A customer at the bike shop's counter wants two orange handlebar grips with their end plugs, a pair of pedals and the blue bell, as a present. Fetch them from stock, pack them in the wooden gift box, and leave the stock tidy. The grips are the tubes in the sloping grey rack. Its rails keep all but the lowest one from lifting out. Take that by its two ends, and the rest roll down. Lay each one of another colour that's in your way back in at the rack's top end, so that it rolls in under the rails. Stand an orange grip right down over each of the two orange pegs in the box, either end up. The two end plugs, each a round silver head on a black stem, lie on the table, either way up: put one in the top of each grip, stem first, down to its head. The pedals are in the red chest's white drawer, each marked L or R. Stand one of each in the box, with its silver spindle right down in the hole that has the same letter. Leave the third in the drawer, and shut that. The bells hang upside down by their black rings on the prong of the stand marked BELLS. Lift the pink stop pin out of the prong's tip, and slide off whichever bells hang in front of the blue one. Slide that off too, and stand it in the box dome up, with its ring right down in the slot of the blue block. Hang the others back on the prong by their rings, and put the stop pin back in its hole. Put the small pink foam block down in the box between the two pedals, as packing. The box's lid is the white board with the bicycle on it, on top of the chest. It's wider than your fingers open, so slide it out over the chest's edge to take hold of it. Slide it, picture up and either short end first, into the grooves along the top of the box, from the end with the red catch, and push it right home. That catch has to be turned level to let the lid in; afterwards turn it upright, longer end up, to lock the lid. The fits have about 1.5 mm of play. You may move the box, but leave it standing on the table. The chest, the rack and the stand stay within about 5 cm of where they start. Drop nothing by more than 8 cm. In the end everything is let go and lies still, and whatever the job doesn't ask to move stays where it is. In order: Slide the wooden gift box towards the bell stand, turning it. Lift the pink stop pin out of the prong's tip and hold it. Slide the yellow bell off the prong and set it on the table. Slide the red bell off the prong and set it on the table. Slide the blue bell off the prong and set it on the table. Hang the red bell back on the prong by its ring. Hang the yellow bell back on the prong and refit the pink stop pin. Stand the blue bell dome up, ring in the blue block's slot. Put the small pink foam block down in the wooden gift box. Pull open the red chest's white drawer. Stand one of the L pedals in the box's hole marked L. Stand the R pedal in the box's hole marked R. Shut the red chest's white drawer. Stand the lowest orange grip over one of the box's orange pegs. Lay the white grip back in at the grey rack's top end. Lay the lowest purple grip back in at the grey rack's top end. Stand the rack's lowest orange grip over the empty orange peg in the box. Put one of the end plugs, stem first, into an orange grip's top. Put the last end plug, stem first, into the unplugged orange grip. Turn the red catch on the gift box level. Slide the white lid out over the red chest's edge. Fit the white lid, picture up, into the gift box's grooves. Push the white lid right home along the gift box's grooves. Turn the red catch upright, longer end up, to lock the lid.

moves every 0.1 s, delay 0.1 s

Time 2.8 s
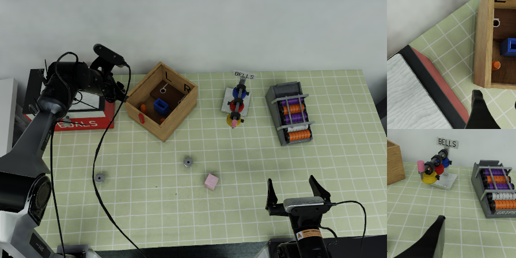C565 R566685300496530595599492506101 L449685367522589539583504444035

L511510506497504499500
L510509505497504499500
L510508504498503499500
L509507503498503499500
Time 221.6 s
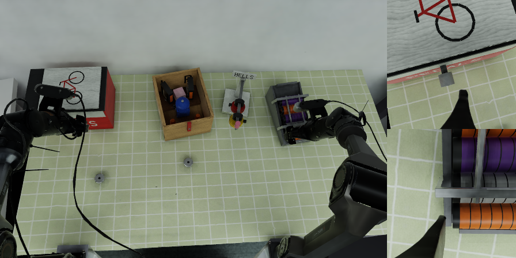C565 R592716346495596527598500518100 L422688342511588545597500476059

R499511505 L542473490506526498500
R499508503 L542473489507526498500
R499505502 L541473488507525498500
R499505502 L541473487508525498500
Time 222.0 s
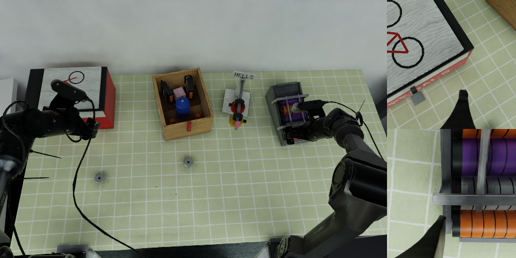C565 R592719346495596527598500518100 L434680339524586546587502451059

R499504503501500499474 L540473485508525498500
R499504503501500500474 L539472484509525497500
R499504502500500500485 L538472483509525497500
R500504502500500499491 L538471482510524497500
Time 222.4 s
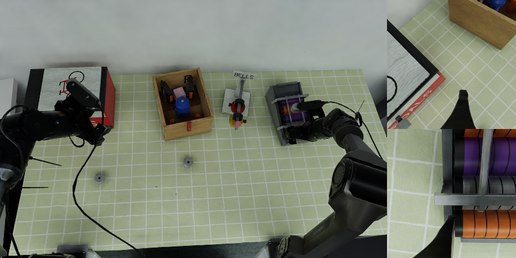C565 R592719346495596527598500518084 L445672335537581545572506430059

R500504503500500500491 L537471480510524497500
R500504502500500500491 L536471479511524496500
R500494499 L535471477511524496500
R500483496 L534471476512524496500
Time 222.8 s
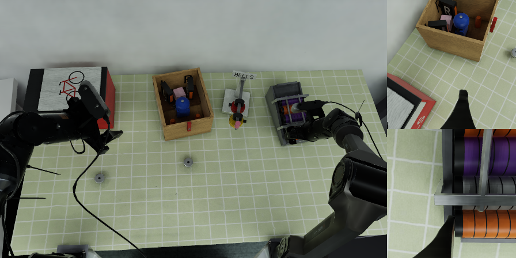C565 R592719346495596527598500518084 L455663329549576543552513416059

R497472494 L533471475512524496500
R495463493502500501490 L532471474512524496500
R484464498503499504490 L528474476511521496500
R474468503505498506490 L524476477510518496500
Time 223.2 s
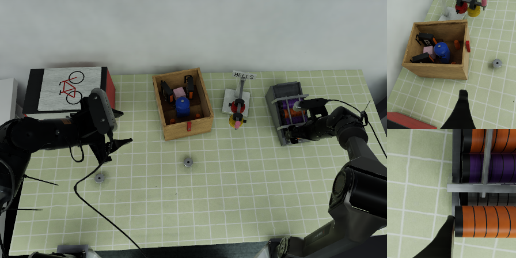C565 R590712344494596527598501519084 L463656323560570539533522408059

R466472508506498508490 L522478479509516496500
R460474509506498510490 L520479480509516496500
R458475509506497511490 L520479479509516496500
R458476508506497511490 L519479479509516496500
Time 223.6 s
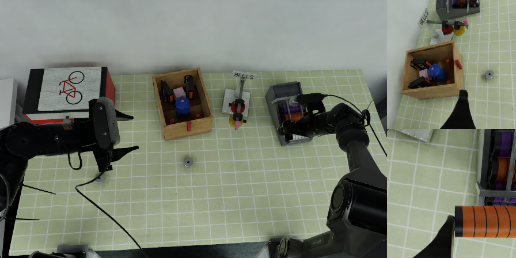C565 R580703344484594532597509521084 L470649316568565534516532407059

R471483506504498507490 L515484484507511496500
R470483505504497507490 L515486486506510496500
R466482504504497508490 L516487486506510496500
R460478503505497510490 L518487484507512496500
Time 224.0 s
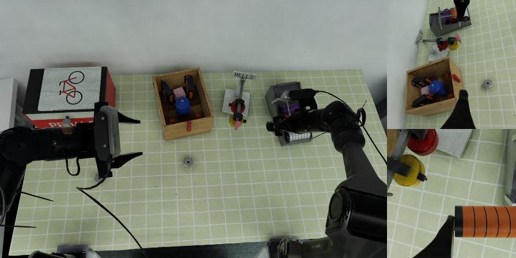C565 R570697346475590535596517524084 L474645312573561531505540408059

R470483502504497508490 L514489487505509496500
R469484500503497509490 L516494492504507497500
R465484499503497510490 L519500496502505497500
R459481498503496511490 L522503499502504497500
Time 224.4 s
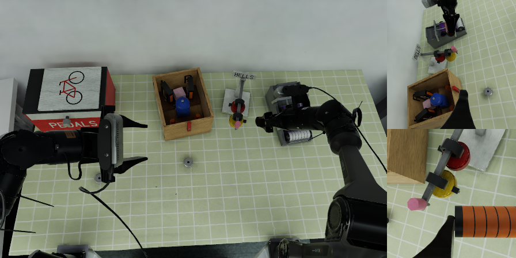C565 R561692346467586539593524527084 L477643309576558528499545410059

R469486498503496508490 L517504502501502498500
R469486496502496509490 L513505503
R465484495502496510490 L511506504
R460480494503496512490 L511507504
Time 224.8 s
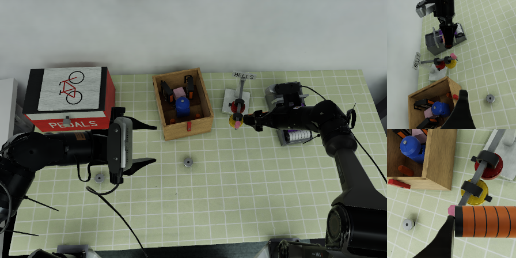C565 R551687346458581540590532531084 L481643308578556527496547412059

R469485495502496509490 L509507504
R469485493502496509490 L506505504
R466483492502496510490 L504504503
R461480490502495512490 L504504503
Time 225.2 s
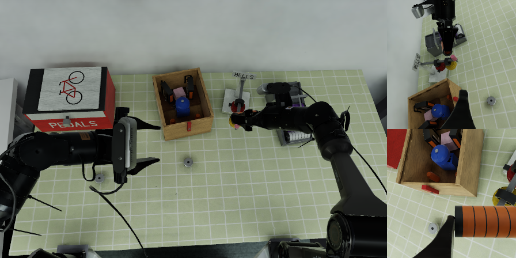C565 R540682343447575540584541535084 L483644308578556527496547412059

R470485492502496509490 L504504503
R470484490501496510490 L504504503
R467483488501495511490 L504504503
R462479486501495513490 L504504502
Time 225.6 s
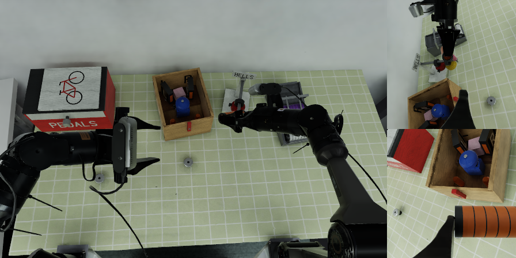C565 R531677341439569539579549538084 L483644308578556527496547412059

R471484489501496509490 L503503502
R472483487500496510490 L502501501
R469482485500495511490
R464479481500494514490
